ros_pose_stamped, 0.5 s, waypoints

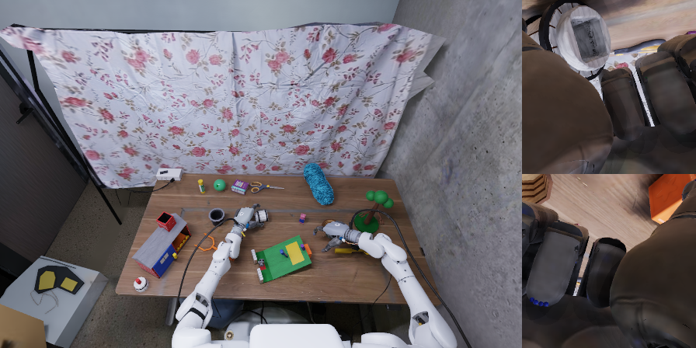R 517 -227 94, -6 25 -97, -96 -27 -1, 78, tips -68 -125 231, -67 -216 231, -26 -142 131, -7 -150 124, 12 -154 121. L 698 69 36, 40 -44 -80, 91 22 34, 83, tips -64 119 228, -66 218 226, -20 146 129, -1 149 124, 18 153 119. Camera -65 66 1251, 66 -1 -75, 0 -100 0
right_pose: {position: {x: 0.5175, y: -0.2269, z: 0.0944}, orientation: {x: -0.789, y: 0.600, z: 0.100, w: 0.083}}
right_gripper: {position: 0.0777}
right_thumb: {thumb_x: -0.0678, thumb_y: -0.1246, thumb_z: 0.2313}
right_index: {index_x: -0.0666, index_y: -0.2159, index_z: 0.2308}
right_middle: {middle_x: -0.0256, middle_y: -0.1425, middle_z: 0.1309}
right_ring: {ring_x: -0.0069, ring_y: -0.1503, ring_z: 0.1237}
right_little: {little_x: 0.0122, little_y: -0.1544, little_z: 0.1207}
left_pose: {position: {x: 0.6976, y: 0.0689, z: 0.0363}, orientation: {x: 0.624, y: 0.715, z: -0.034, w: 0.312}}
left_gripper: {position: 0.0831}
left_thumb: {thumb_x: -0.0640, thumb_y: 0.1187, thumb_z: 0.2278}
left_index: {index_x: -0.0663, index_y: 0.2177, index_z: 0.2262}
left_middle: {middle_x: -0.0204, middle_y: 0.1457, middle_z: 0.1292}
left_ring: {ring_x: -0.0011, ring_y: 0.1489, ring_z: 0.1236}
left_little: {little_x: 0.0180, little_y: 0.1534, little_z: 0.1186}

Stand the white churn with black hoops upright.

right_pose: {position: {x: 0.5176, y: -0.2268, z: 0.0946}, orientation: {x: -0.788, y: 0.601, z: 0.101, w: 0.083}}
right_gripper: {position: 0.0804}
right_thumb: {thumb_x: -0.0678, thumb_y: -0.1249, thumb_z: 0.2313}
right_index: {index_x: -0.0663, index_y: -0.2153, index_z: 0.2309}
left_pose: {position: {x: 0.6983, y: 0.0684, z: 0.0315}, orientation: {x: 0.626, y: 0.715, z: -0.033, w: 0.309}}
left_gripper: {position: 0.0130}
left_thumb: {thumb_x: -0.0589, thumb_y: 0.1327, thumb_z: 0.2287}
left_index: {index_x: -0.0609, index_y: 0.2032, index_z: 0.2284}
